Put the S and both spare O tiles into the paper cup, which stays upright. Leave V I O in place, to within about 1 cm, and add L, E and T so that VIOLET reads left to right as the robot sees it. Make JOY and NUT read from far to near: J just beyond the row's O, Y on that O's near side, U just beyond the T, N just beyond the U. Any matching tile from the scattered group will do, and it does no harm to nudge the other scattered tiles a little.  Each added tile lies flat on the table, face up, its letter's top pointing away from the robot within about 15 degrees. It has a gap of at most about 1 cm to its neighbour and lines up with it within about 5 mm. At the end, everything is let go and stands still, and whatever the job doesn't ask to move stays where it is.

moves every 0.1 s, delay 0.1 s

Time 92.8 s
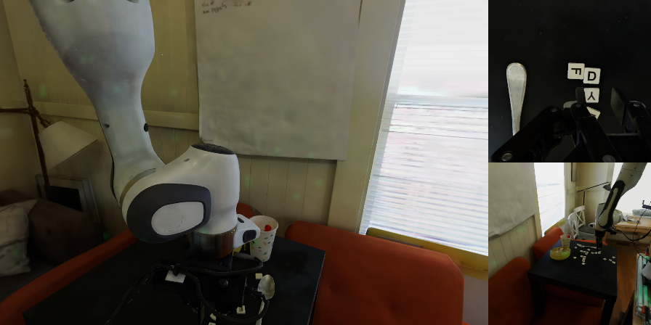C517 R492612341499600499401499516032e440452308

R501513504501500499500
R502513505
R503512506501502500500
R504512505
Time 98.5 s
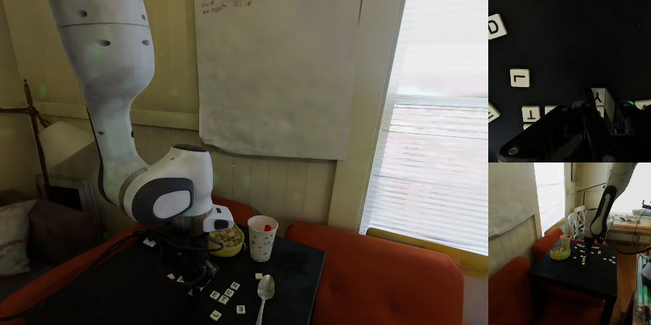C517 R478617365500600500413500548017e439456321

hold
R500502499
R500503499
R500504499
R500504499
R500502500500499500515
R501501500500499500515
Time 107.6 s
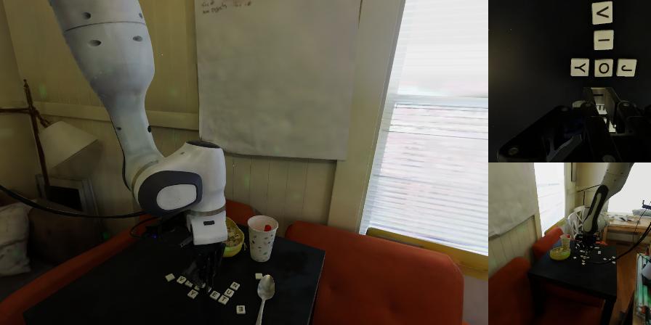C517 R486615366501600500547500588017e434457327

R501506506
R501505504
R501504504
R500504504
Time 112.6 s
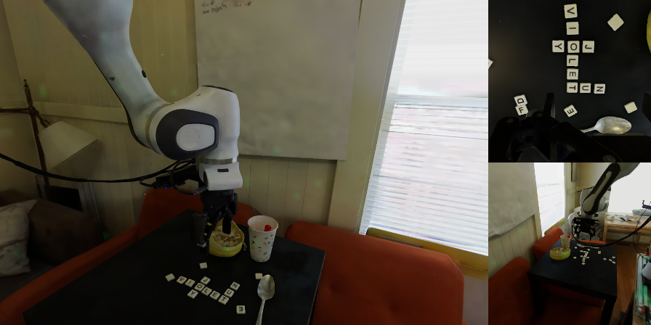C517 R491589371500600502546499589088e424447311

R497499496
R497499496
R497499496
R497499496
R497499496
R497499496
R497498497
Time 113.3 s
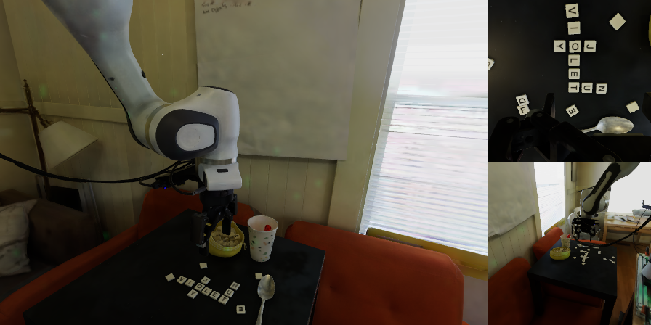C517 R490589370500600501547500588088e424447311

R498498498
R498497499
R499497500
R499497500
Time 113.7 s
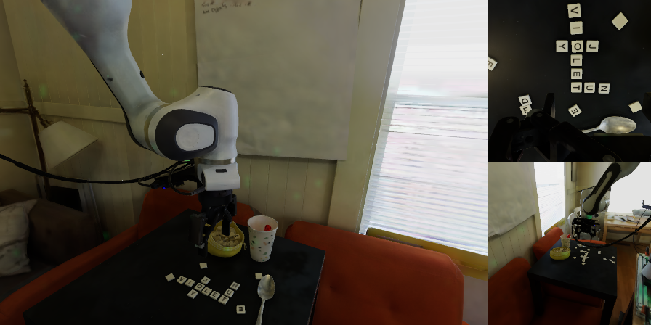C517 R490589370500600500547500588088e424447311

R499498500
R499498500
R499498500
R499498500
R499498500
R499498500
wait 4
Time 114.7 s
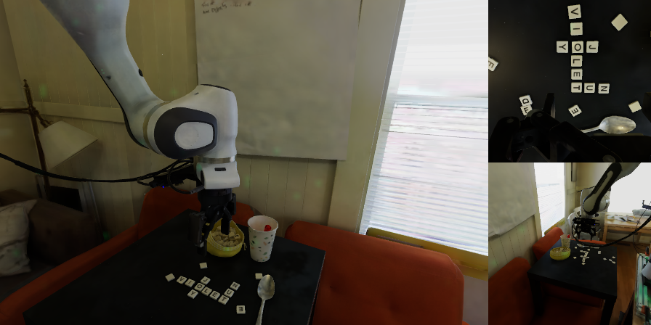C517 R490589370500600500547500588088e424446310

done
